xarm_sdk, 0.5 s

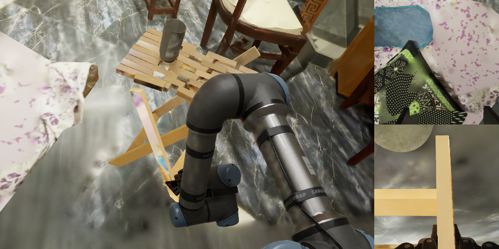R 472 -390 114, 46 34 -82, -62 78 -3, 20. L 369 375 881, 47 3 -88, 3 -100 -1, 88. Camera -6 2 1169, 52 -41 -75, -37 -90 23
right.set_servo_cartesian([471.9, -390.1, 113.6, -178.0, 35.2, -140.2])
right.set_gripper_position(195)
left.set_servo_cartesian([368.7, 374.8, 881.3, -179.2, -28.3, 1.6])
left.set_gripper_position(850)

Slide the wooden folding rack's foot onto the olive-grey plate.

right.set_servo_cartesian([474.5, -393.1, 124.1, -180.7, 34.8, -141.3])
right.set_gripper_position(5)
